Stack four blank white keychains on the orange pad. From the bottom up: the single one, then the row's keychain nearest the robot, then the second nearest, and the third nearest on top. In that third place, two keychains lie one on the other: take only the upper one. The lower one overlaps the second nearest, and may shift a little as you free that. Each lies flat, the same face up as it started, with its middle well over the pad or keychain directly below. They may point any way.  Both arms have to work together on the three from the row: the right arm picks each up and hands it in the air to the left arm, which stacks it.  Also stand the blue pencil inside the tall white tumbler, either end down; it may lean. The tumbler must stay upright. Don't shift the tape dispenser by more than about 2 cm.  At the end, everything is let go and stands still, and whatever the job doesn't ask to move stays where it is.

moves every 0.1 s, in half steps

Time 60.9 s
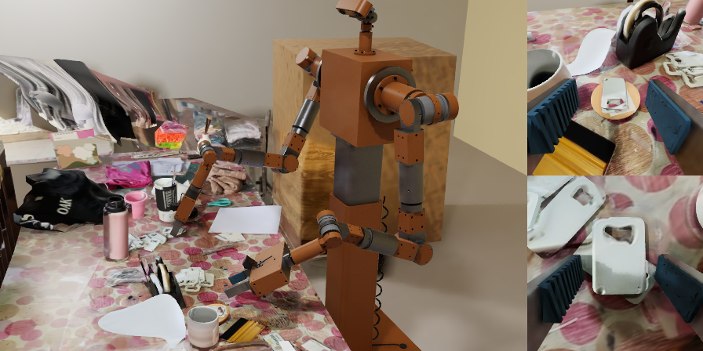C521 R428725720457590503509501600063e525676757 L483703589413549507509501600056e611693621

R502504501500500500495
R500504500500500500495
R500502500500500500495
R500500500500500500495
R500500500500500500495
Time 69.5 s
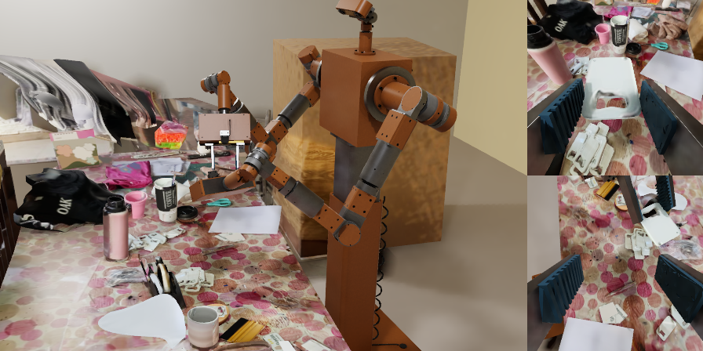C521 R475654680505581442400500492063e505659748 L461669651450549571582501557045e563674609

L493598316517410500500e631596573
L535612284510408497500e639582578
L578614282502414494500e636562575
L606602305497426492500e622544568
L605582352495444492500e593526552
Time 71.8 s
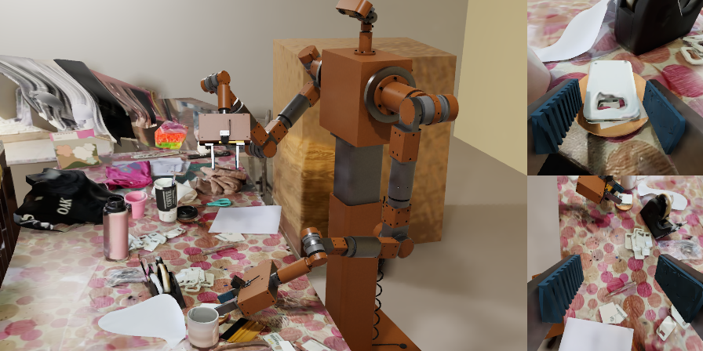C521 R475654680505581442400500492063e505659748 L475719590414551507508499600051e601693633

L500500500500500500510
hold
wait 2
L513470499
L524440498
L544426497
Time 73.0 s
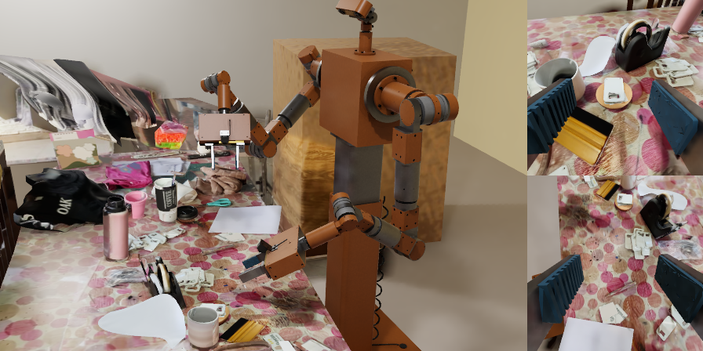C521 R475654680505581442400500492063e505659748 L492692589413549507508500600061e608693629

hold
hold
hold
hold
hold
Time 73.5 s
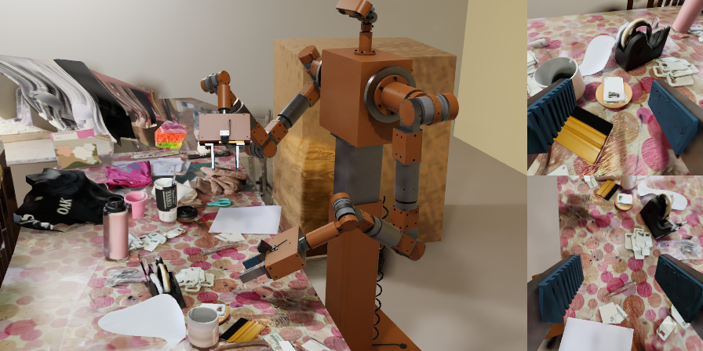C521 R475654680505581442400500492063e505659748 L492692589413550507508500600061e608693629

hold
hold
hold
hold
hold
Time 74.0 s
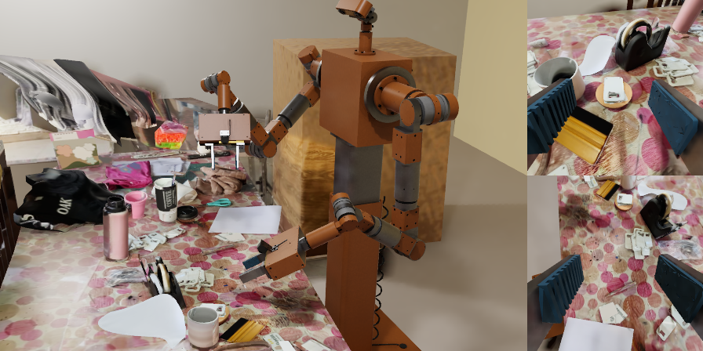C521 R475654680505581442400500492063e505659748 L492692589413550507508500600061e608693629

hold
hold
hold
hold
hold
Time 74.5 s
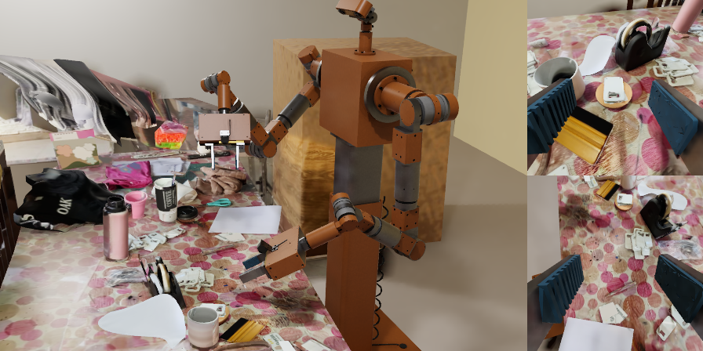C521 R475654680505581442400500492063e505659748 L492692589413550507508500600061e608693629

done
